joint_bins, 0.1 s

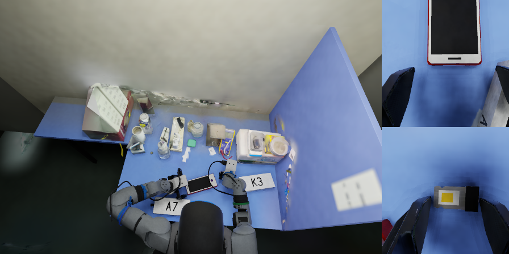R joints -29 -9 1 2 72 68 -66, 310 -142 13, 46 -9 -89, -20 -98 0, 47. L joints -57 80 -80 -30 -59 28 -9, 217 81 54, 22 -58 -79, -93 -36 0, 81. Camera 6 42 1026, 50 2 -87, 8 -100 2

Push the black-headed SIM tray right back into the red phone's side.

128 128 128 128 128 128 128 180 128 128 128 128 128 128 128 254
